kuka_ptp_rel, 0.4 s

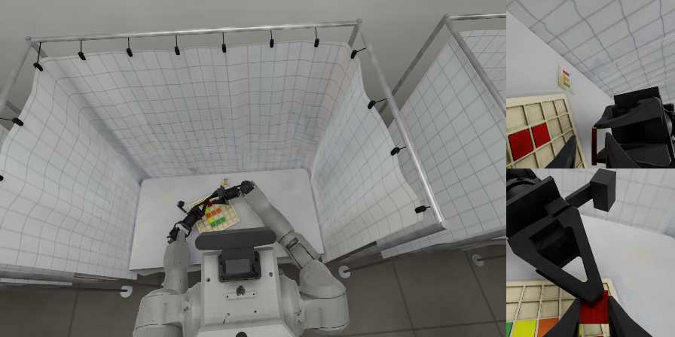R joints -18 -10 37 74 -4 10 68, 488 168 99, -20 96 -21, 96 23 15, 22. L joints -22 10 5 -105 60 35 19, 479 193 94, 80 -57 -19, -15 -49 86, 23. Camera 37 -30 1355, 44 -3 -90, -7 -100 0

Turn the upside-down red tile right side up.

R: GRIP(20.3)
L: PTP_REL {A1 0.14, A2 0.11, A3 -0.03, A4 0.13, A5 -0.08, A6 0.14, A7 -0.19}
L: GRIP(12.7)
